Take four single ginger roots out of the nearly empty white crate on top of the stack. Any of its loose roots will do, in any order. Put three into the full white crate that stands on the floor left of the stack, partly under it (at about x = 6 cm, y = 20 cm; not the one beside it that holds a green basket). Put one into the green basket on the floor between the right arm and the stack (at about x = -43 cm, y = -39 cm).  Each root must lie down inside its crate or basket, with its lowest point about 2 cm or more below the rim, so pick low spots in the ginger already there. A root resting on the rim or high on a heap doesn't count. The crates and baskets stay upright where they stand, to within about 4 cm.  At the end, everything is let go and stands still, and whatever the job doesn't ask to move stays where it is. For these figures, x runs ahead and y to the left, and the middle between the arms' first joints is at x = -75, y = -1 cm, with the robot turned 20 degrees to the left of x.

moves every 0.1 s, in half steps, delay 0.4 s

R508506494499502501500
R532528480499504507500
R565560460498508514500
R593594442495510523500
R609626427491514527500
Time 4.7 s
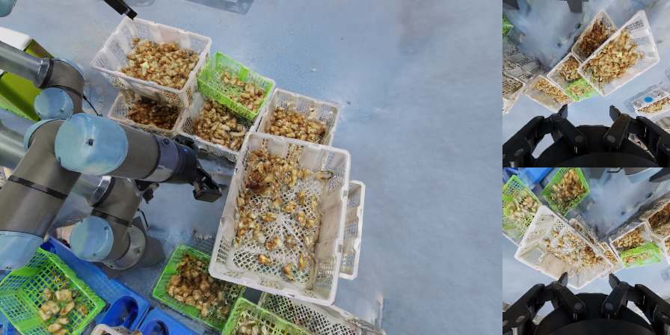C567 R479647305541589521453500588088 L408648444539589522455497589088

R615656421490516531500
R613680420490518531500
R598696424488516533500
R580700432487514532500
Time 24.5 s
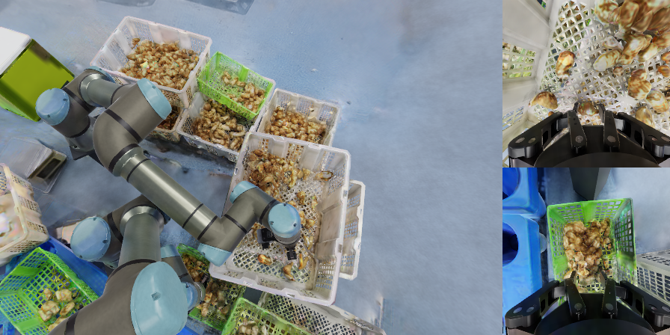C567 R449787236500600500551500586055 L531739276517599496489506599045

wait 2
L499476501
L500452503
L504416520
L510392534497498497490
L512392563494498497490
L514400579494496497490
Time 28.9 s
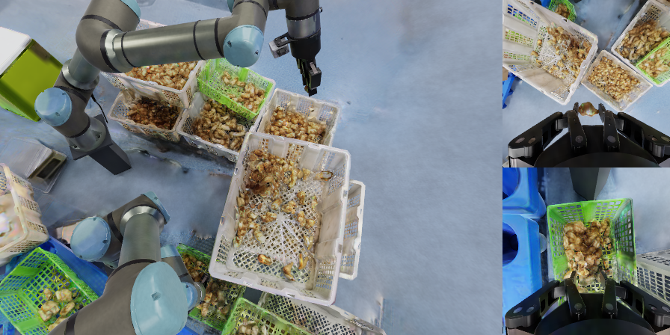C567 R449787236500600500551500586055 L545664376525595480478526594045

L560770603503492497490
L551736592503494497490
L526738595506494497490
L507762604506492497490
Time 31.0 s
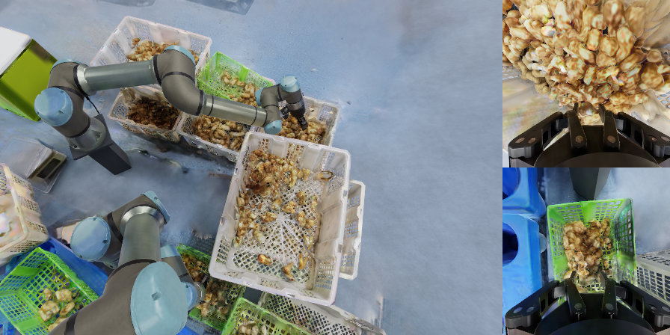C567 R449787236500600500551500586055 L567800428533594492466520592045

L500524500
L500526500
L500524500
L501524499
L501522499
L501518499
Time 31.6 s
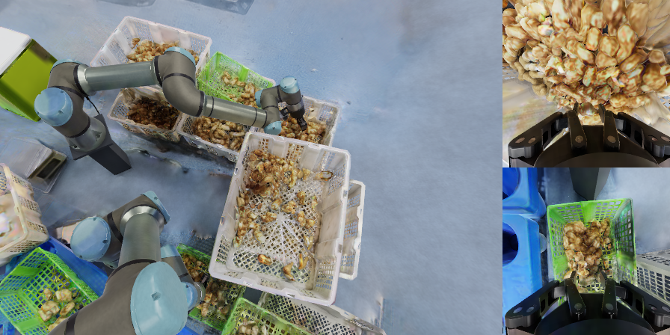C567 R449787236500600500551500586055 L567804428533594492466520592045

L500510500501500499518
L501504499501500499518
L500500500500500500518
L504494498500500500514
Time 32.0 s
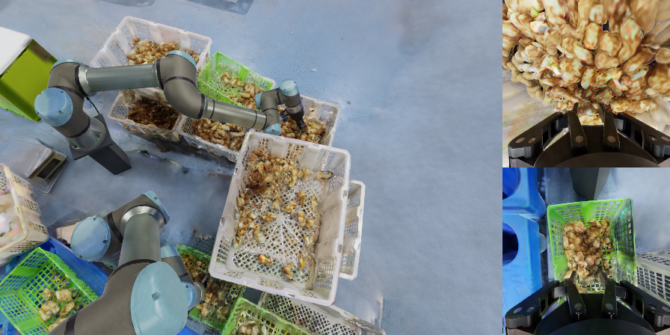C567 R449787236500600500551500586055 L566807428533594492466520592045

L504494498
hold
hold
hold
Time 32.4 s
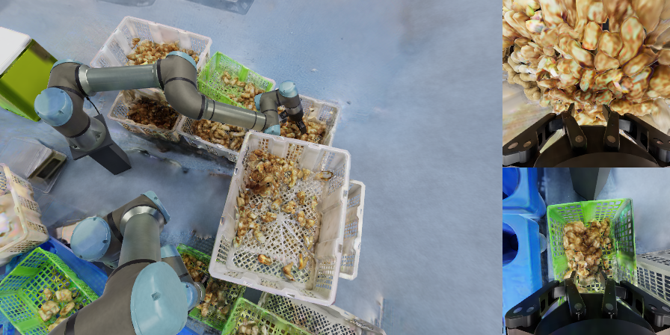C567 R449787236500600500551500586055 L566808428533594492466520592062

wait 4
L500474500
L500450500
L498410493
L497390483501504501500
L493374469500506503500
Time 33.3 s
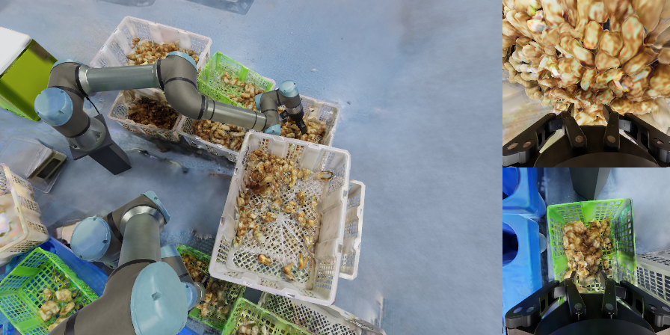C567 R449787236500600500551500586055 L567808428533594492466519592063

L493376461502508504500
L491378456502506504500
L491376456502506504500
L490376458502506504500
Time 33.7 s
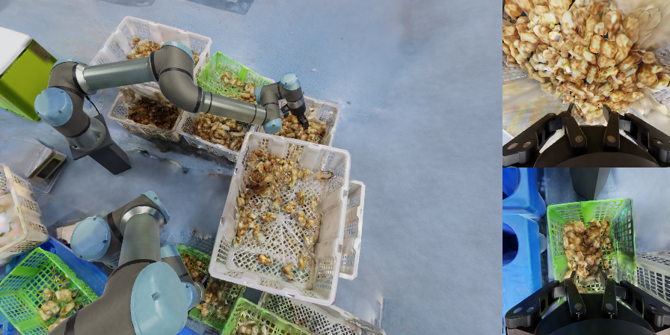C567 R449787236500600500551500586055 L566789426532594492468519593063

L490378455502508504500
L488380451502508504500
L487382447502508504500
L482386440502506504500
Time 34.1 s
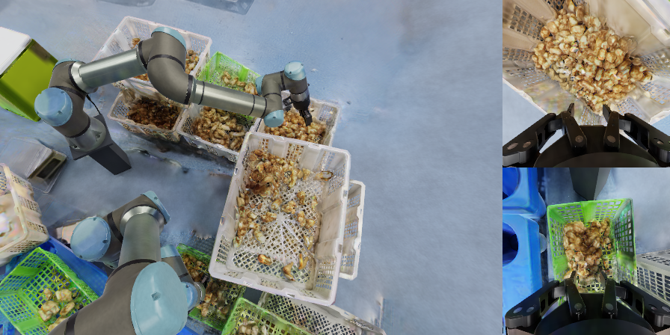C567 R449787236500600500551500586055 L564767418529595491471517594063

L481390433502506504500
L478396427502506504500
L476398423502508504500
L473402420502508504500
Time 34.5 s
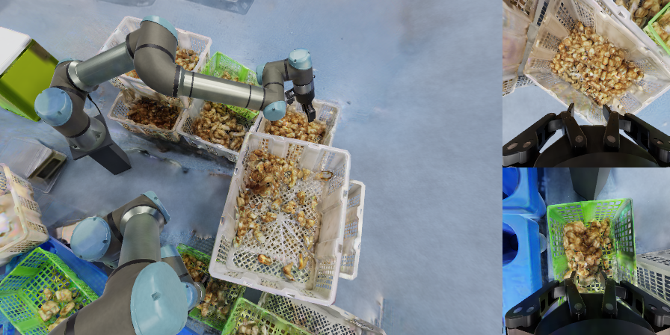C567 R449787236500600500551500586055 L562746408526596491475516596063

L472402419502508504500
L473404417502506504500
L475402419500506503500
L476402417500506503500
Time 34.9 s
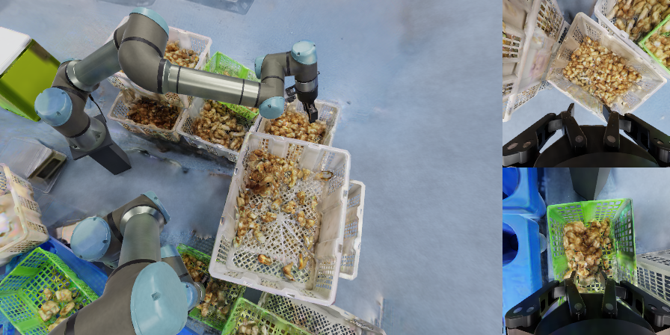C567 R449787236500600500551500586055 L558727394523597491479514597063

L473400417500508503500
L474402416502508504500
L473400417503506503500
L475402419503506503500
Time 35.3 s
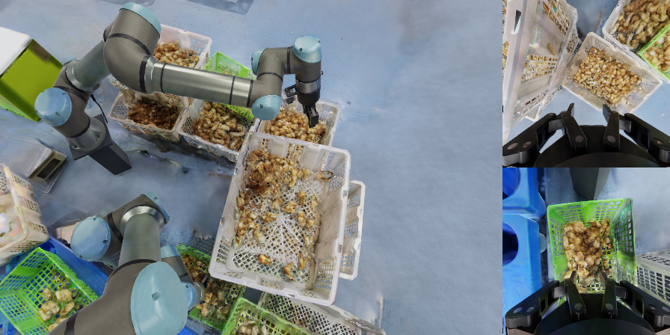C567 R449787236500600500551500586055 L553712381520598491482513598063

L473400417502506504500
L476406423500506503500
L478416424502506504500
L486456454
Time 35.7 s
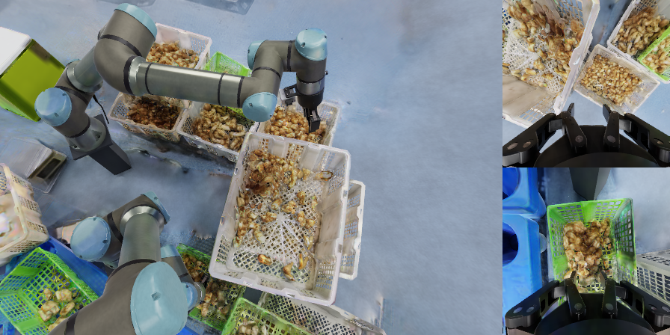C567 R449787236500600500551500586055 L548692363517598491487511598063

L496482480
L500506503
hold
L500504503
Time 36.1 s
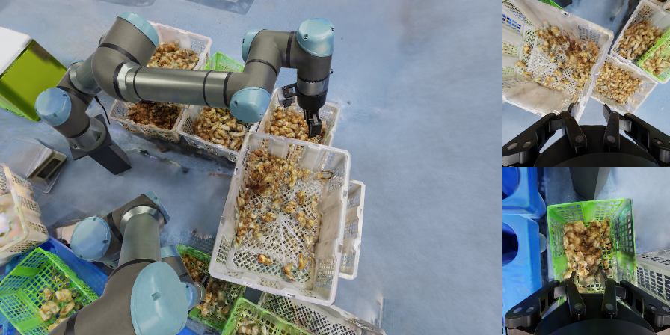C567 R449787236500600500551500586055 L544676350514599491490510599063

hold
hold
L500530473501502501500
L497602401506508503500
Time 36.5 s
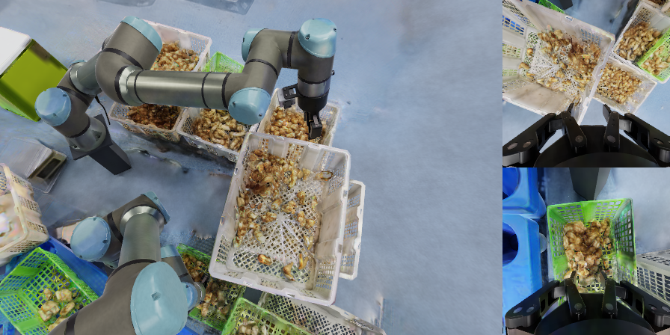C567 R449787236500600500551500586055 L544677350514599491490510599063

L482692317510514507500
L481656356510510507500
L462670350512512505500
L444674355513512504500
L449652373510512504500
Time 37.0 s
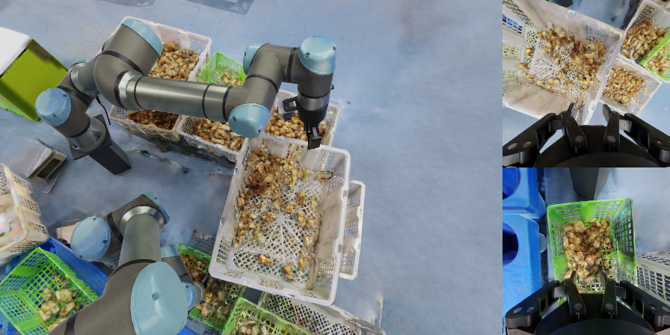C567 R449787236500600500551500586055 L543692335512599494494507600063

L465586432506506503500
L488532478
L489526482
L500504500
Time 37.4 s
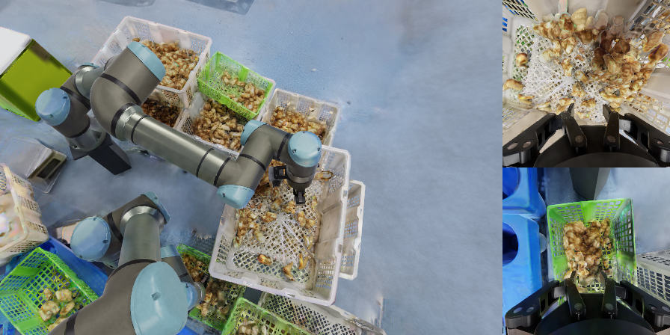C567 R449787236500600500551500586055 L536719311509600499501501600063

L500504500
hold
hold
L501514501
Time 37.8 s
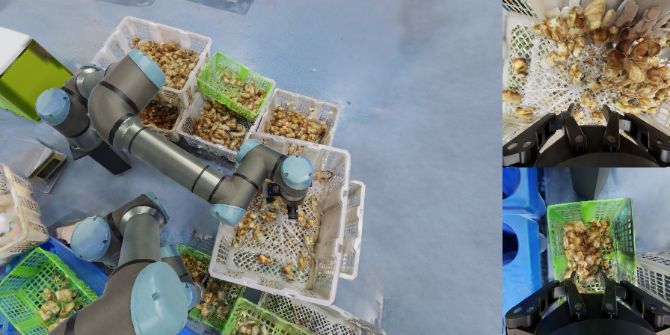C567 R449787236500600500551500586055 L533726306509600501503499600063

L506524503
L506522503
L503526503
L500526500
L500530500
L500532500
L500532500
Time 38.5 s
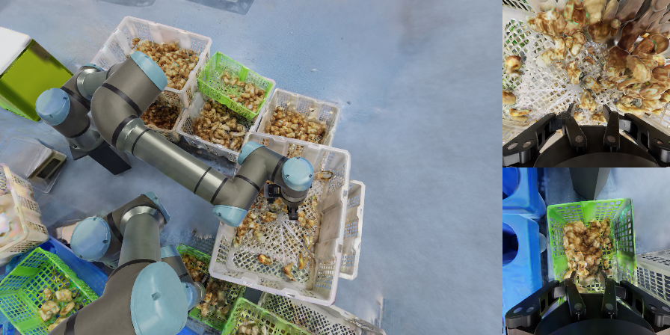C567 R449787236500600500551500586055 L534730306509600501503499600063

L499530501
L499526501
L499522501
L499516501500500500460
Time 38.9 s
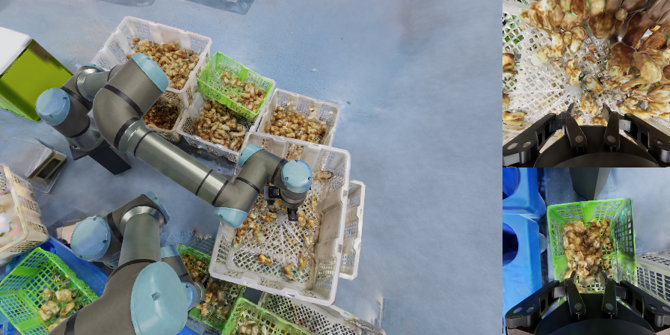C567 R449787236500600500551500586055 L534734306509600501503499600063

L499508501500500500460
L500504500500500500460
L500500500500500500460
L500500500500500500460
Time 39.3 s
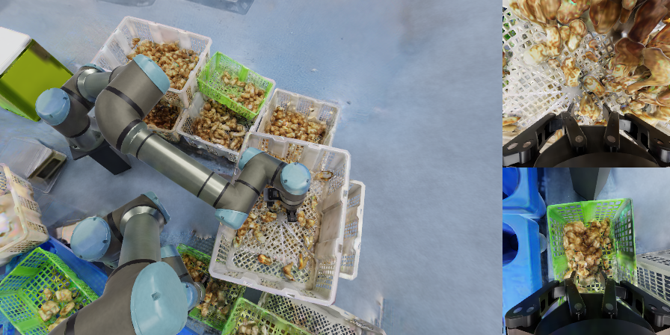C567 R449787236500600500551500586055 L534739306509600501503499600063

L499500499501500501460
hold
hold
hold
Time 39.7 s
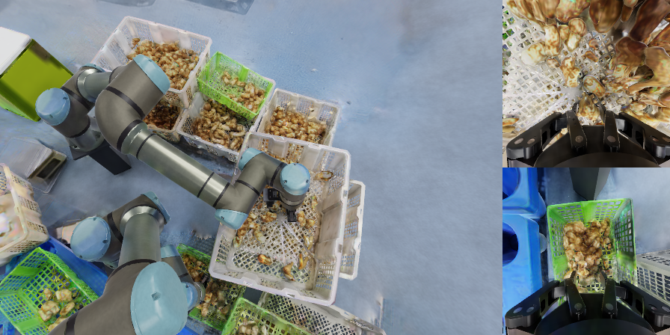C567 R449787236500600500551500586055 L534739306509600501503499600049

hold
L500476500
L500452500
L502414510499498499490
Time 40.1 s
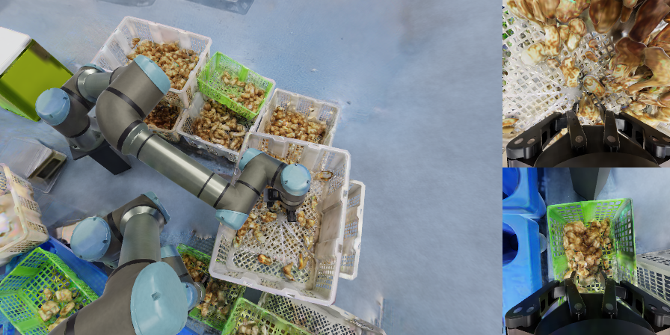C567 R449787236500600500551500586055 L534739306508600501503498600049

L504390520
L506386549496494499490
L510394572494492500490
L510406592494490500490
L509410593496492499490
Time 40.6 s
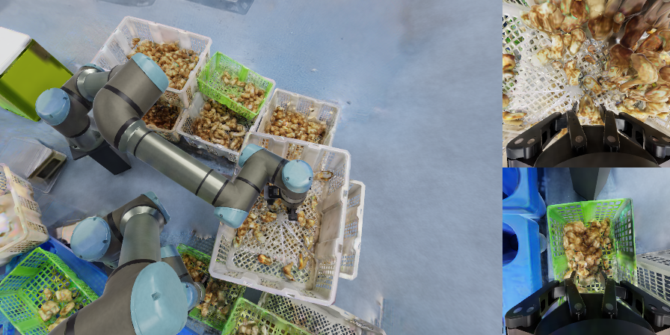C567 R449787236500600500551500586055 L534730307508600501502498600049

L508410595496492499490
L508408595496492499490
L508410595496492502490
L509408593494492500490
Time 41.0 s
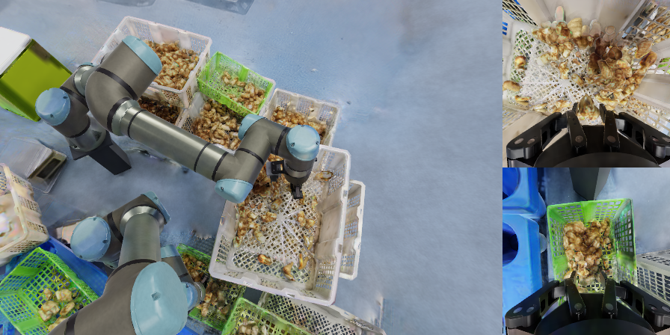C567 R449787236500600500551500586055 L535713320508600499497501600049

L508410595494492500490
L508410595496492499490
L506414590496492499490
L506418585496492499490
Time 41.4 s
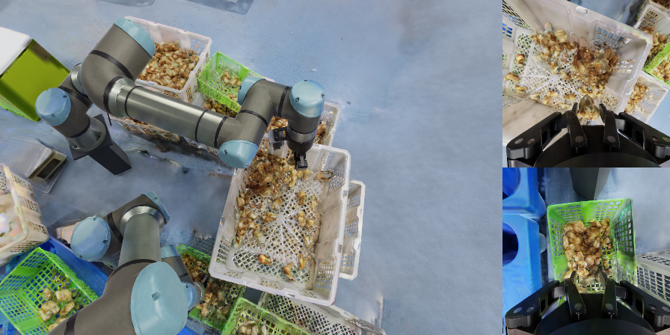C567 R449787236500600500551500586055 L536697337508600497492504600049

L503450552
L504476523
hold
hold
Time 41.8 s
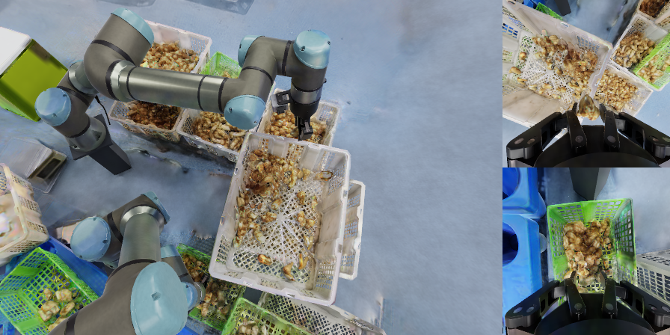C567 R449787236500600500551500586055 L538680356508599494486507599049

hold
hold
L510518510
L535570536499494501490
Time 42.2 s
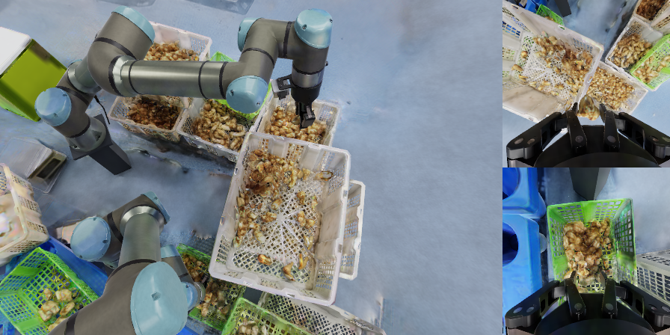C567 R449787236500600500551500586055 L538677358509599494485507599049

L566642578496488502490
L588716626494482503490
L589770665493478502490
L554688616496484502490
L537708630496484502490
L524746659493482502490
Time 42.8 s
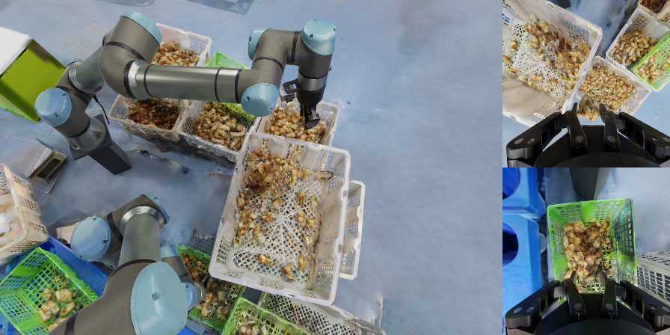C567 R449787236500600500551500586055 L548699370508599492479509597049

L518714642494484500490
L494706639494482500490
L475718644494482500490
L476688628496484502490
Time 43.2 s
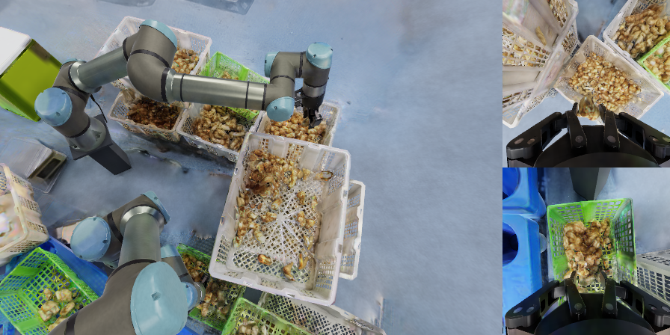C567 R449787236500600500551500586055 L557734392509599490470512595049

L465658602496488502490
L462634585497490500490
L461632586497490500490
L480558536
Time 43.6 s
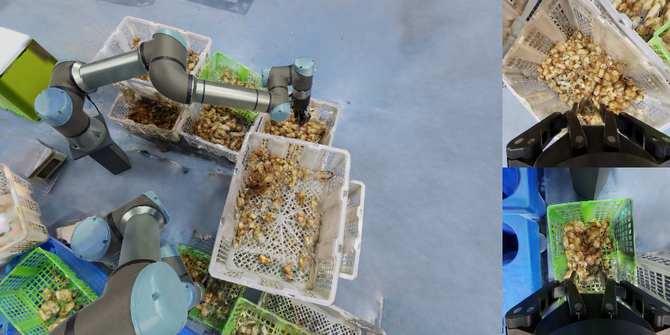C567 R449787236500600500551500586055 L556776420510599487459515590049

L495516509
hold
hold
hold
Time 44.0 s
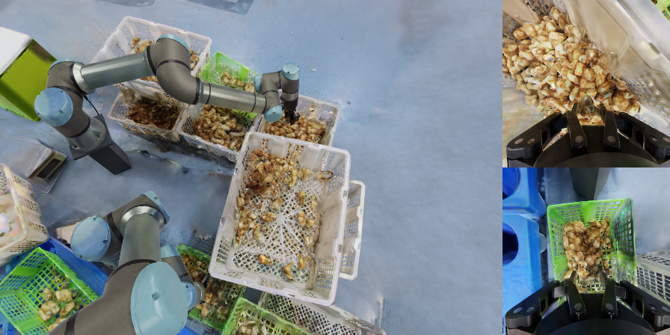C567 R449787236500600500551500586055 L550800435510599486453517587049

hold
L500512500
L500524500
L500526500
L500524500
L500524500
L500524500
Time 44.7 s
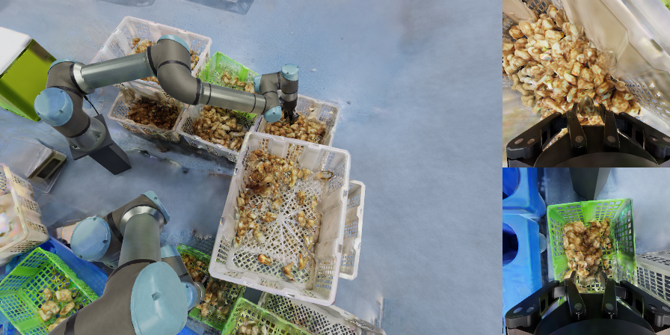C567 R449787236500600500551500586055 L550801436510599486453517587049

L500518500
L500510500500500500518
L500504500500500500518
L500500500500500500518
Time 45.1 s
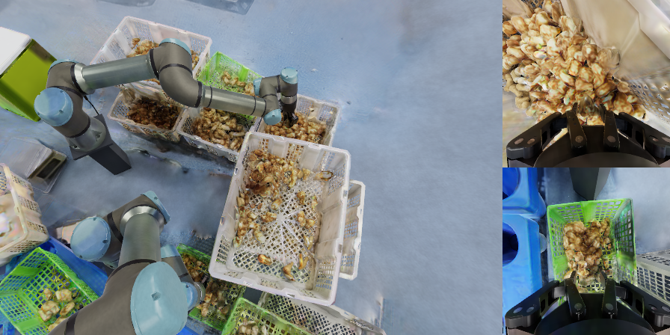C567 R449787236500600500551500586055 L550805436510599486453517587049

L500500500500500500515
hold
hold
hold
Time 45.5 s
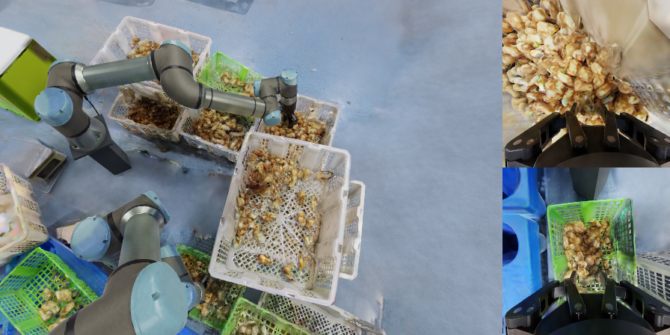C567 R449787236500600500551500586055 L550807436510599486453517587065

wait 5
L500476500
L500452500
L496410493
L494386486
L486372474500502500500
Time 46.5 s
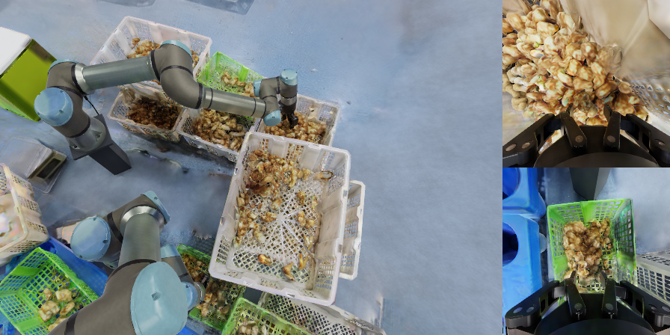C567 R449787236500600500551500586055 L550807436510599486453517587066

L485372467500504500500
L479374464503504500500
L482374464503504500500
L479374464
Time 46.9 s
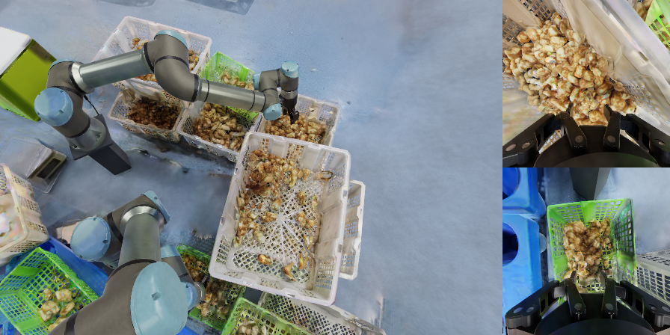C567 R449787236500600500551500586055 L548789434510599486453517587066

L482372464501504501500
L479374464503504500500
L480374462503506500500
L479378458
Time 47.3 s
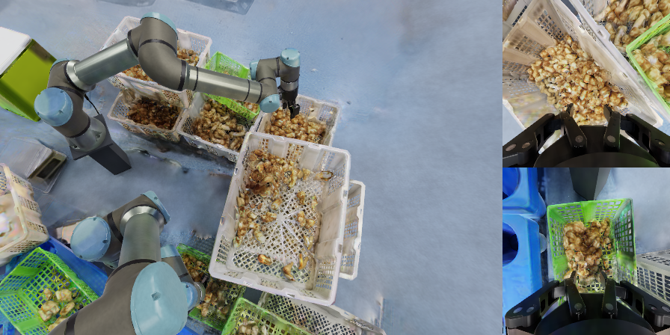C567 R449787236500600500551500586055 L545770428509599487455516588066

L481378453501504501500
L482386440503504500484
L483390430503504500484
L487400414503504500484
